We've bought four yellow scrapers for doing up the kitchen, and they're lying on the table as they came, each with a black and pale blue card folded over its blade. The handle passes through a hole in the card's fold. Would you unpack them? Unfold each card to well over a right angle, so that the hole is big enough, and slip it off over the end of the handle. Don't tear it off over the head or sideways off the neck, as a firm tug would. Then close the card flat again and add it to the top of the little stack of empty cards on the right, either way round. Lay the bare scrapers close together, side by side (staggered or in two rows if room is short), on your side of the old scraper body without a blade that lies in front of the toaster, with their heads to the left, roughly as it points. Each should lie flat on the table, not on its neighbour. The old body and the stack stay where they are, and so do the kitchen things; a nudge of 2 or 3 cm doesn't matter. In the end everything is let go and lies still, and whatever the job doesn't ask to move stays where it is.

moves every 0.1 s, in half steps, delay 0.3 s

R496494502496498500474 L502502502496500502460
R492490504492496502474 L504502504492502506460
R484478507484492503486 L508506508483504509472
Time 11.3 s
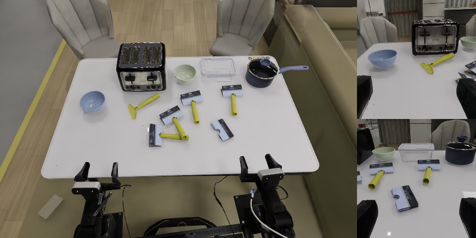C557 R573683326488512599599500512076 L430680317497507600600506503075

R477464513478490503500 L509504513475506513492
R469452522470486504500 L515500517471510516500
R462450530464484504500 L519500521467514520500
R454454539460484504500 L523504521467518520500
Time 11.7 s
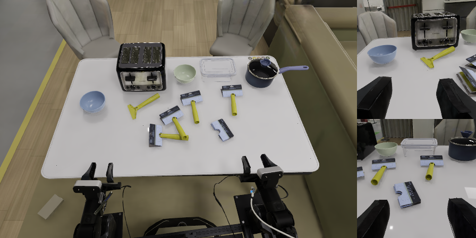C557 R571682326484519597599501516057 L430682318498515599599510501040

R449458547460484502500 L525506523465518520500
R443468555460486500500 L527508524467520520500
R439474559460486498500 L529508524467522520500
R456482541472492498500 L521502517477516513500
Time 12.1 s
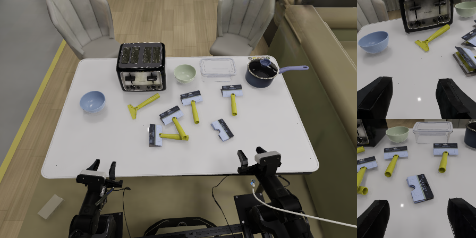C557 R564675331475539589597506524057 L433684321503535594597520490040

R456488541474492495500 L519504515479518511500
R449494545472492492500 L523506517477520511500
R453494543476494493500 L521506515479518509500
R449500543477494491500 L523506517480520507500
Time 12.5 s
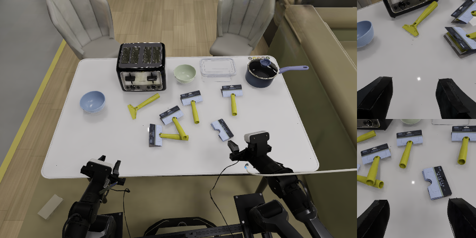C557 R556673338470555578595511529057 L437686323507550587593527477040

R443508543475494489500 L527508518478520505500
R452506537479494489500 L527506516480518503500
R452508535481496489500 L533510516478520503500
R452512533481496489500 L539514516474526504500
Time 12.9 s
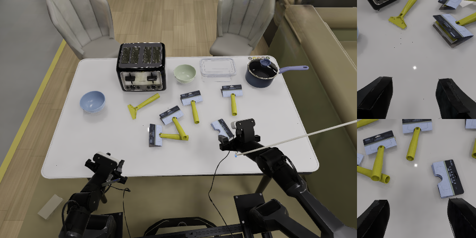C557 R546675346470569566594511531057 L440688326513561578587531462040

R454512529483496489500 L547518517472532506500
R461510524487496489500 L551520517470534504500
R475504515490498491500 L553522513470534502500
R487498509494498494500 L549520511474532500500
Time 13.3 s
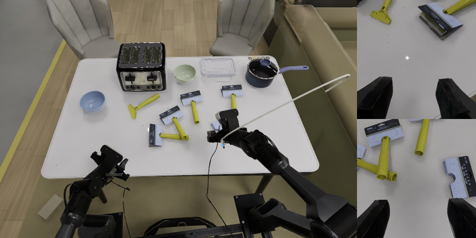C557 R535679352471578555594511533057 L445692330519573566578529445040

R498492504 L542514502480524497500
R502486500 L538508498484520495500
R504482498 L536506496484518493500
R506482498 L536504494484518493500
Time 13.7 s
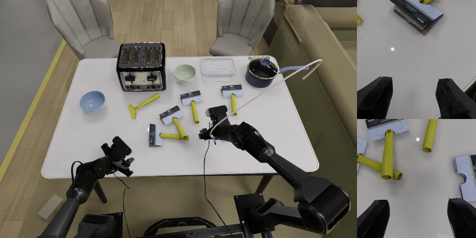C557 R532682354473581551594510534057 L449696333524581553568525431040

R508482498 L533500492486514493500
R508482496 L531498490488512491500
R508482496 L531500488488512491500
R508482496 L533500488488512491500
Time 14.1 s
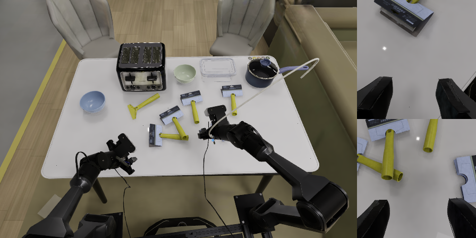C557 R532682354473581551594510534057 L452699335527585546562521425040

R508482496 L531498486488512491500
R508482496 L531496486488510491500
R508484498 L527492484490508491500
R506486498 L523490483493506490500
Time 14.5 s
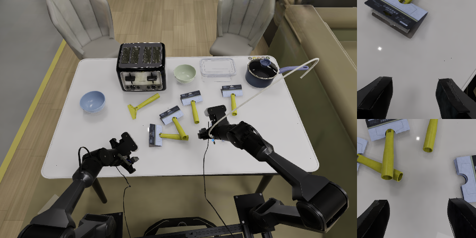C557 R532682354473582551594510534057 L453700336529586542558519421040

R504490500 L521488481493504490500
R504492500 L521488481493504490500
R504492500 L519488481493502490500
R504492502 L519488481493502490500
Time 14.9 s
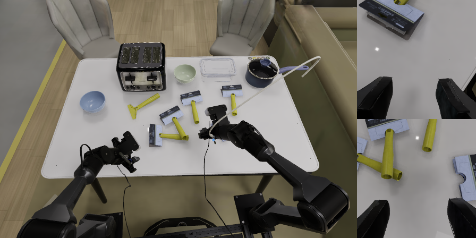C557 R532681353473582551594510534057 L454701336530587540556518419040

R504492502 L519488481493502490500
R502494502 L519488481492502492500
R504494500 L519488483494502492500
R504494500 L517488483495500490500
R504494500 L517490481493500490500
R504494500 L517490481492500492500
R504494500 L517490481494502492500
R502496500 L517490481494500492500
L517490481494502492500
L517490481494502492500
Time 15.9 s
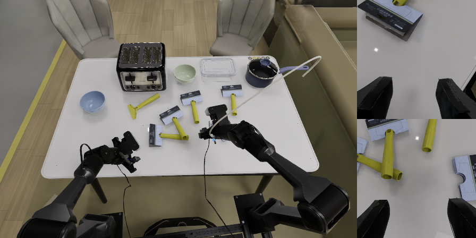C557 R532680353473582551594510534057 L454701336530587540556518419040

L517490481494502492500
L517490483494502492500
R490506505496500496500 L517490481494502492500
R477514509492498494500 L517490481494502492500
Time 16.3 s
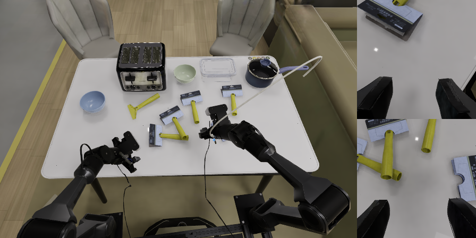C557 R533680353473581552594509534057 L455701336530587540556518419040

R457530516487498489500 L517490481494502492500
R443546517481496487500 L517490483494502492500
R435556516479496485500 L517490481494502492500
R435558514479496483500 L515490483494502492500
R450548507483498485500 L515490485494502492500
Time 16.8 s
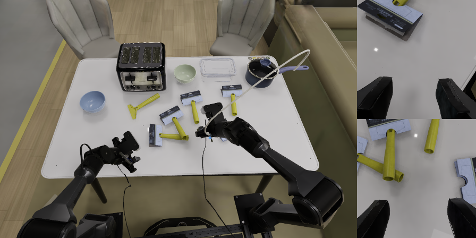C557 R527682356476585547593506535057 L455701336530587539556517419040

R460544504485500485500 L515490485496502492500
R466538500487500487500 L513488487496500494500
R472534498489500487500 L513488487496500494500
R478530497491500489500 L513490487496500494500
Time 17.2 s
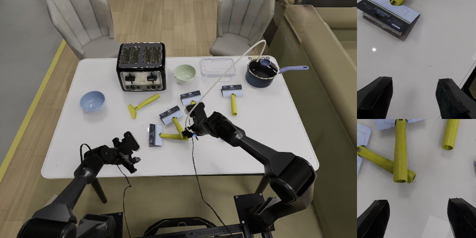C557 R516691358482591538593502538057 L455701335531587539556516419040

R484524495493500490500 L513488489496502494500
R488518495494500492500 L513488489496502494500
R494512494494500492500 L511488489496502494500
R496510494494502494500 L511490487496502494500
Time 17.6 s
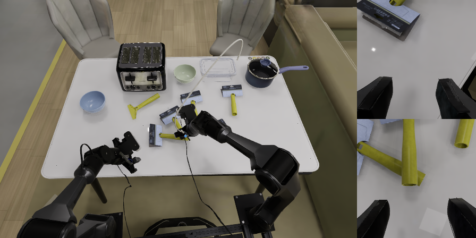C557 R511696359486593534592500539057 L455701335531587539556516419040

R498508494494502494500 L511490487496502494500
R502506492496502494500 L511490487496500494500
R506502492496502494500 L513490487496500494500
R508498492 L511490487496500494500
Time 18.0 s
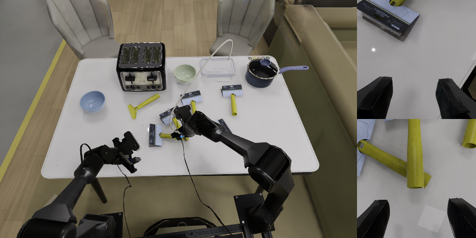C557 R508699359488594532592498539057 L455701335531587538556516419040

R506502494498500498500 L511490489496500494500
R504506496 L511490489496500494500
R504506496 L511490487496500494500
R506504494 L511490487496500494500
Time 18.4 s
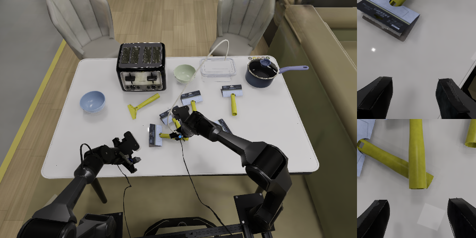C557 R508699359489594531592498539057 L455701335531587538556516419040

R508502494 L511490489496500494500
R508500492 L511490489496500494500
R508500492 L511490489496500494500
R508500492 L511490487496500494500
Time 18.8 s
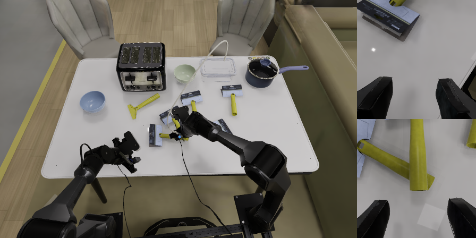C557 R507700359489594531592498539057 L455701335531587538556515419040

R508500492 L511490487496500494500
R508500492 L511490491498500494500
R508500492 L509490490
R508500492 L509492490
R508500492 L509492490
R506498494 L509492490
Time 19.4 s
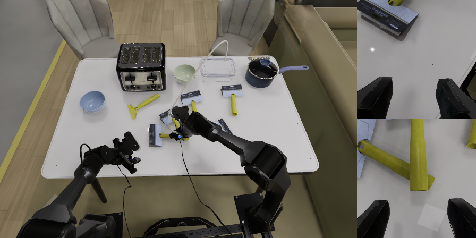C557 R507700359489594531592498539057 L455700335532587538556515419040

R504496496 L509492490
R504494498 L509492490
R504494498 L509494490
R502494498 L509494490
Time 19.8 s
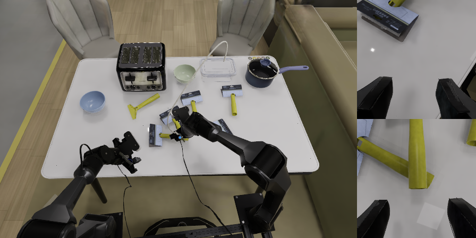C557 R508701358490595531592498539057 L456700335532587538556515419040

R502496498 L509492490
R502496498 L509492490
R502494498 L509494490
R502494498 L509494490
R502494498 L509494490
R502496498 L509494490
R502504504 L509494490
R499514510498500502500 L506494492
R499530520 L506498492
R496546530 L504500496
R492554534
R490556533498500502500
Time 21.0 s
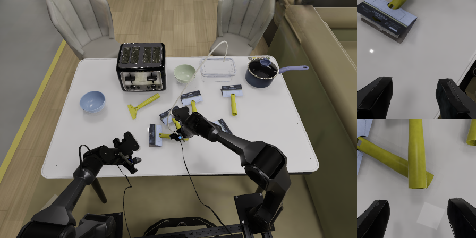C557 R508703360490595530592498539057 L456699334533586538557514419040

R488546529
R488536527498498504500
R489522523
R489512519
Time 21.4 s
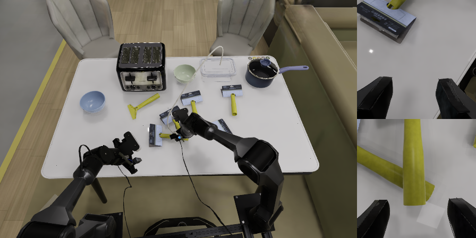C557 R508713363491595528592497539057 L456699334533586538557514419040

R491504516
R493498512
R495494510502500506460
R495494510502500504460
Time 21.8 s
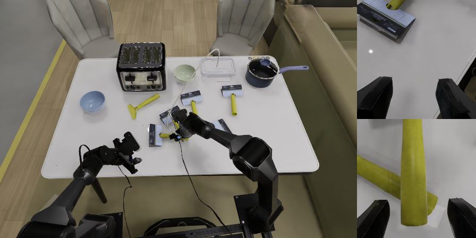C557 R507716365490596527592498539057 L457699334534586538557514419040

R496494508502500504460
R496494508502500504474
R496494508502500504474
R496494508502500504474
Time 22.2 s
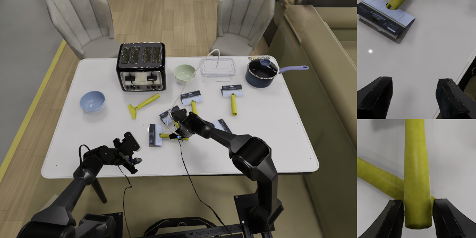C557 R507716365490596528592498540027 L457699334534586538557513419040

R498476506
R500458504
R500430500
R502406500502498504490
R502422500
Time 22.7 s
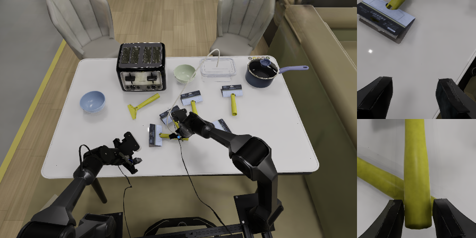C557 R507715365490596527592498540027 L457699334534586538557513419040

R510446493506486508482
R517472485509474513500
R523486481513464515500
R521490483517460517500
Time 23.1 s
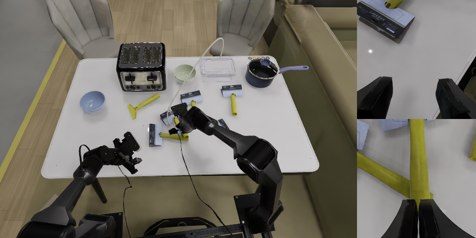C557 R507703365487595529591500542000 L457699334534586538557513419040

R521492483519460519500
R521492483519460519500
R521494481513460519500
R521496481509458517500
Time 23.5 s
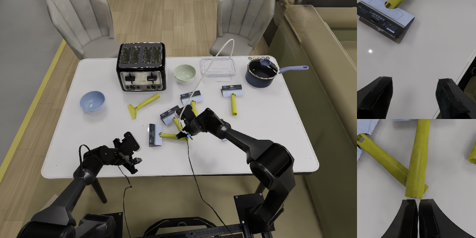C557 R512702361474592530580502561000 L457699334534586538557513419040

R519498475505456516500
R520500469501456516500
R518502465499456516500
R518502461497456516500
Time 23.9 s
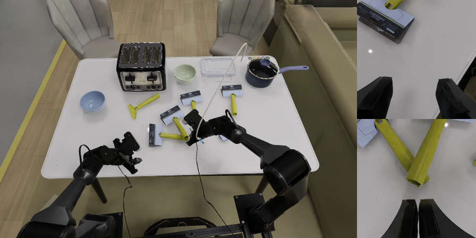C557 R517702357460588526562505579000 L457699334534586538557513419040

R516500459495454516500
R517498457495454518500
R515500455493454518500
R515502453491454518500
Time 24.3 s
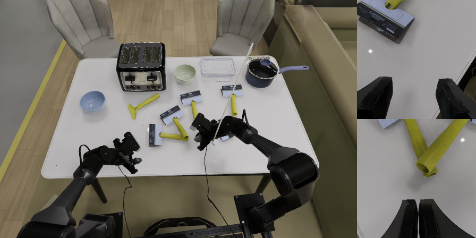C557 R522702353449585516539506592000 L457699334534586538557513419040

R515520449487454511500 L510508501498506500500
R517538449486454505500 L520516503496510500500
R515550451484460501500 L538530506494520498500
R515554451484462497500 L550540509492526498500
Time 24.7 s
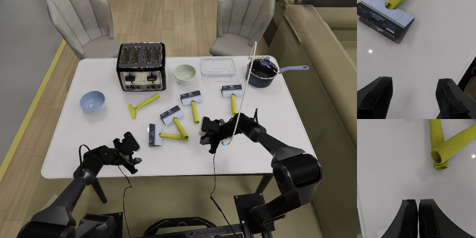C557 R527701349444583505514503599000 L457699334534586537557513419040

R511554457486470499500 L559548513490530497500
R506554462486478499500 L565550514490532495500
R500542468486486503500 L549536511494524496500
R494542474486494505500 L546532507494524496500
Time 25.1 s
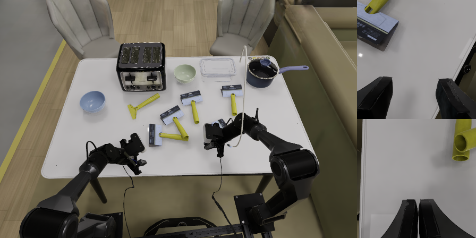C557 R532709345449586494491502600000 L466707334540588525544505411040

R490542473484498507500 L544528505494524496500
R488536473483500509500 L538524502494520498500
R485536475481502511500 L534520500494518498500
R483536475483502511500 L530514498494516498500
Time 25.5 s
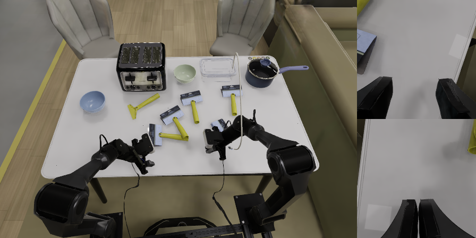C557 R534715345452587492486501599000 L473713335545588516533500406040

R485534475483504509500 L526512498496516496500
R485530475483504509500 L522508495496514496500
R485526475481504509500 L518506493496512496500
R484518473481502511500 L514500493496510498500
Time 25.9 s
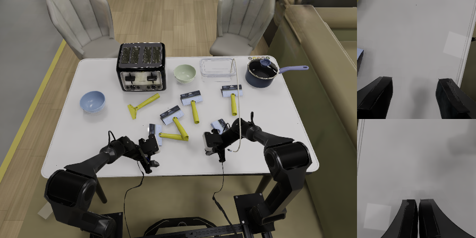C557 R534720345451587492485501599000 L477716336546588512528498404040

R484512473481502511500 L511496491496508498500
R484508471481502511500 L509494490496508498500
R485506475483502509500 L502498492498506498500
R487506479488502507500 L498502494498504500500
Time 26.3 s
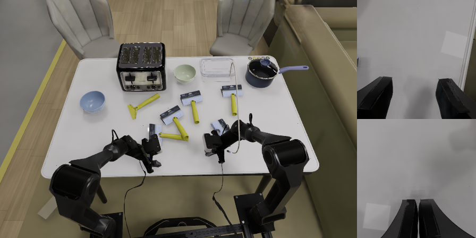C557 R534722345451587492485501599000 L478718337547588510525498403040

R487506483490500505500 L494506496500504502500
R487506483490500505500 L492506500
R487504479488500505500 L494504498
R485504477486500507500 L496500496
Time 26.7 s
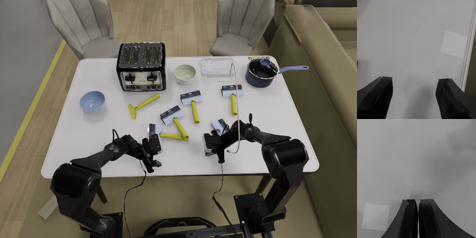C557 R534723346452587494486499599000 L478718337547588510525497403040

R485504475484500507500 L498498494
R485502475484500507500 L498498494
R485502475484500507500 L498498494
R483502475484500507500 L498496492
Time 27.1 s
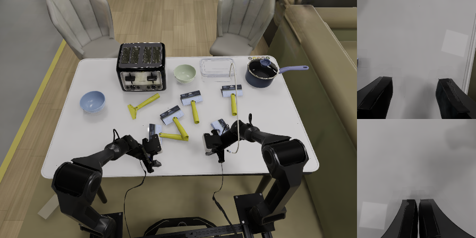C557 R534723346453588495486498599000 L478719337546588510525498403040

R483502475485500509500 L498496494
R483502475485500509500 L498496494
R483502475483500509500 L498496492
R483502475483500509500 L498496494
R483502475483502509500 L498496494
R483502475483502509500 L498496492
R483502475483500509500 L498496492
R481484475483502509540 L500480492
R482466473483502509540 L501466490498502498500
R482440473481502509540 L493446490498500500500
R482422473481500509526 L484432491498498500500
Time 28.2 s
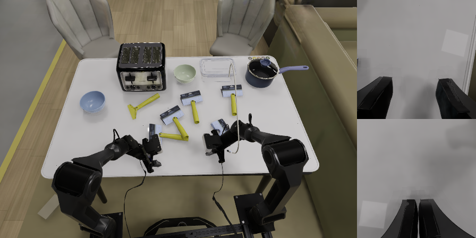C557 R534723346453588495485498599011 L478720337546588510525498403040

R473422478480512507512 L467440486496496502500
R467430484480526505500 L449454483496494502500
R462452494482538503500 L445472481496494502500
R458470500484544503500 L449484479496496502500
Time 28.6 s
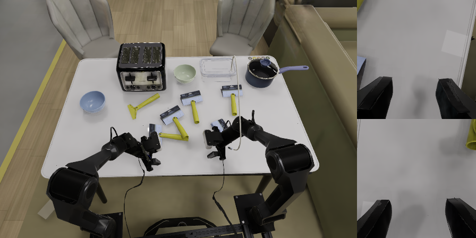C557 R534712347453588496487498599056 L476712337545589511527498404040

R458482506484548501500 L461494476494498502500
R459484512486550501500 L471498476
R459484514488550501500 L483498481
R461484514490548501500 L491498481
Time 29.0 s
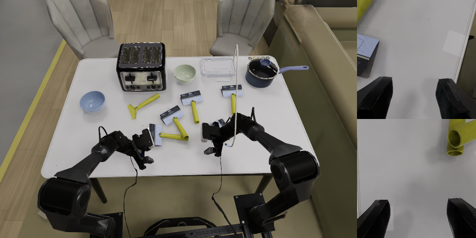C557 R529705349455589504511501599056 L468708337544589512532497405040

R461484516490550501500 L497498490500504500500
R463484518490550501500 L500498496
R463486518490550499500 L500498496
R463490520492550500500 L498498496
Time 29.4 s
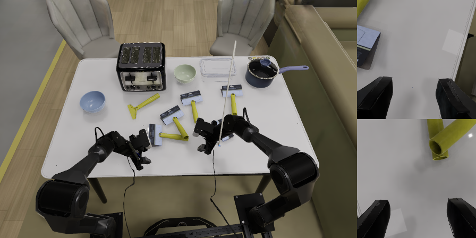C557 R524703351460591512533502595056 L467708336544589512532497405040

R463498520492550498500 L498498496
R463508522492550498500 L498498496
R465512522494548498500 L498498496
R467514520494548498500 L498498496
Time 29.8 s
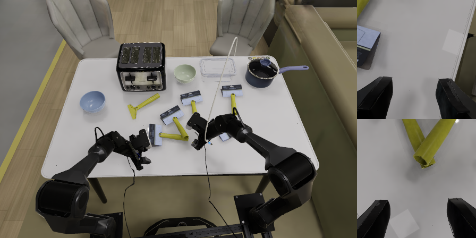C557 R519701354468592521559502581056 L467708336544589512532497405040

R469512518494546498500 L498498496
R473512518496544498500 L498498496
R481510511496532498500 L498498496
R485508509496526498500 L500498496
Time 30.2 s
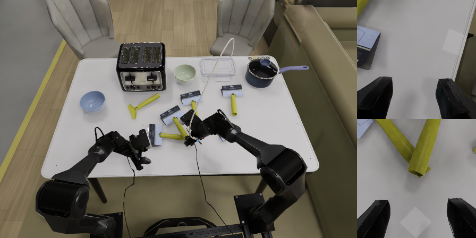C557 R515702357476594526575501566056 L467708336544589512532497405040

R485506509498522498500 L500498496
R485506509498518498500 L500498496
R485504509498518498500 L498498496
R485504509500518498500 L498498496
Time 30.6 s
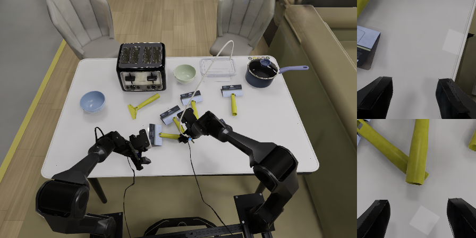C557 R512702359482594529585500553056 L467708336544589512532497405040

R489504509500514498500 L500498496
R492502508500512500500 L500498496
R494502506500506498500 L500498496
R496502504 L500498496
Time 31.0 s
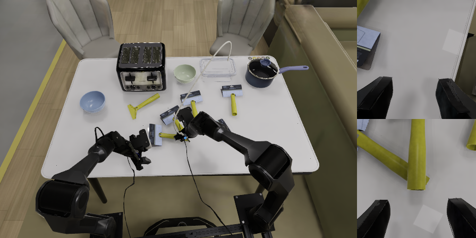C557 R510703360486594531590499544056 L467708336544589512532497405040

R498502502 L500498496
L500498496
hold
hold
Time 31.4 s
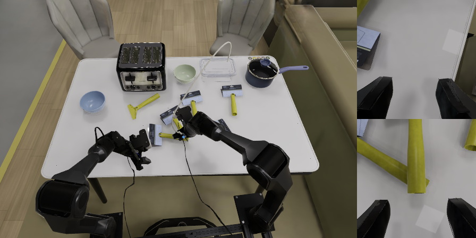C557 R510703360487594531590499543056 L467708336544589512532497405040

hold
hold
hold
hold
